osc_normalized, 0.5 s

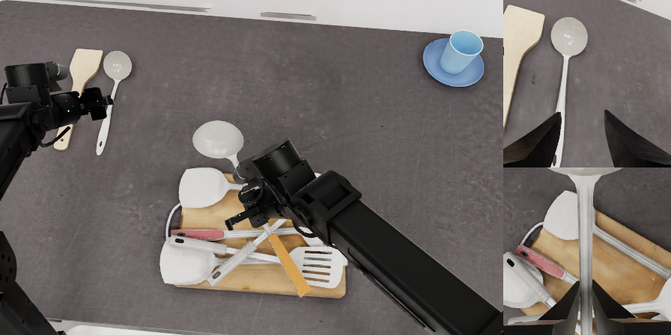R 307 9 126, 26 41 -87, 58 -79 -20, 11. L 503 355 104, 67 -19 -72, 6 -95 31, 42. Camera 35 1 854, 43 2 -90, 9 -100 2

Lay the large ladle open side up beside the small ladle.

[0.107, -0.007, 0.047, 0.328, 0.062, -0.174, 1.00, 0.049, -0.366, 0.047, -0.321, -0.174, 0.024, 0.16]
